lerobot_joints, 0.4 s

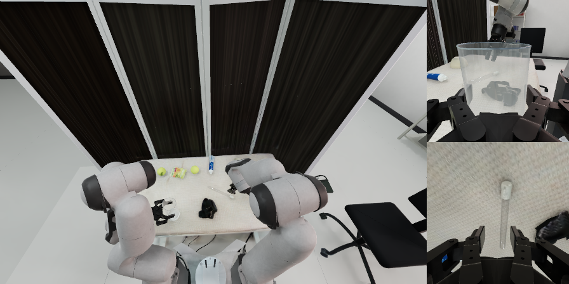R joints 24 2 -13 -153 70 158 18, 429 -154 100, 21 40 -89, -89 45 0, 36. L joints -12 21 52 -160 -69 79 135, 276 214 144, 29 -95 -12, -95 -30 0, 71. Camera -122 -7 1097, 71 -3 -71, -3 -100 1
{"right_j1.pos": 24.2, "right_j2.pos": 1.7, "right_j3.pos": -13.4, "right_j4.pos": -153.2, "right_j5.pos": 70.1, "right_j6.pos": 157.5, "right_j7.pos": 17.5, "right_grip.pos": 42, "left_j1.pos": -11.6, "left_j2.pos": 20.9, "left_j3.pos": 52.2, "left_j4.pos": -159.9, "left_j5.pos": -69.4, "left_j6.pos": 79.0, "left_j7.pos": 134.8, "left_grip.pos": 84}

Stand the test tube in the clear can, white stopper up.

{"right_j1.pos": 22.3, "right_j2.pos": -1.0, "right_j3.pos": -15.1, "right_j4.pos": -156.2, "right_j5.pos": 71.3, "right_j6.pos": 155.7, "right_j7.pos": 12.5, "right_grip.pos": 42, "left_j1.pos": -11.6, "left_j2.pos": 20.9, "left_j3.pos": 52.2, "left_j4.pos": -159.9, "left_j5.pos": -69.4, "left_j6.pos": 79.0, "left_j7.pos": 134.8, "left_grip.pos": 37}
